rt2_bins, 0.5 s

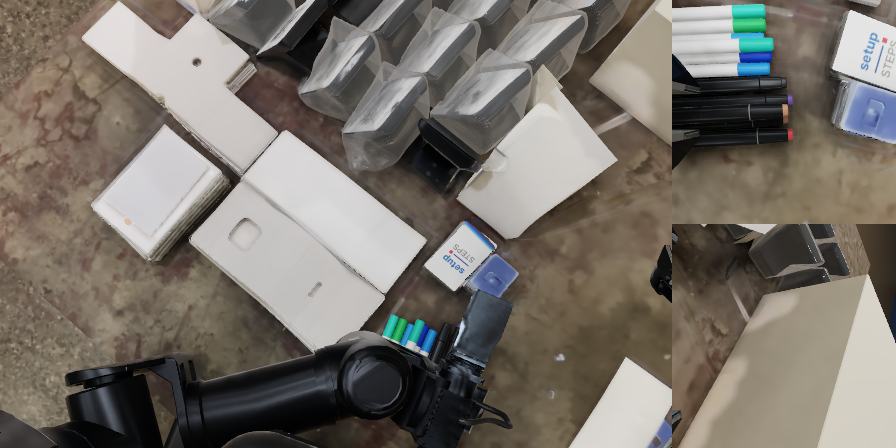R 457 -334 200, 78 20 -59, 25 -97 0, 107. L 202 -115 73, 9 -10 -99, -10 -99 9, 27. Camera 189 33 1093, 16 6 -99, 34 -94 0

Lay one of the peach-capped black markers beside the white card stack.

0 128 128 128 128 128 128 0 125 117 127 127 133 132 190
